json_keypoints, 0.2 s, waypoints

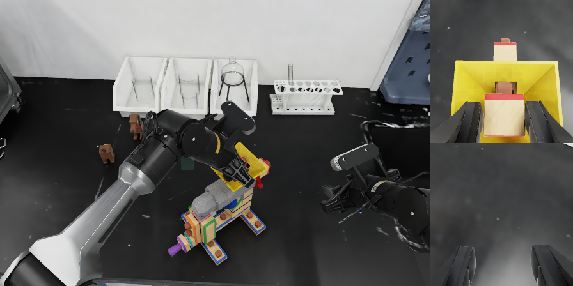R 369 -224 209, 65 19 -73, 44 -88 16, 40. L 390 0 246, 38 -44 -82, -77 -64 -2, 31. Camera -1 24 766, 65 3 -76, 5 -100 0
{"right": {"points": [291.4, -247.4, 297.1, 356.2, -197.8, 204.1, 382.8, -251.1, 213.8]}, "left": {"points": [344.8, 52.9, 344.3, 370.8, -15.7, 246.0, 409.7, 16.6, 246.7]}}

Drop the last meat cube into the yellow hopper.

{"right": {"points": [291.4, -247.5, 297.1, 356.4, -198.4, 204.2, 382.5, -250.7, 213.7]}, "left": {"points": [345.3, 48.8, 336.4, 381.5, -9.2, 237.3, 396.9, 3.6, 237.5]}}
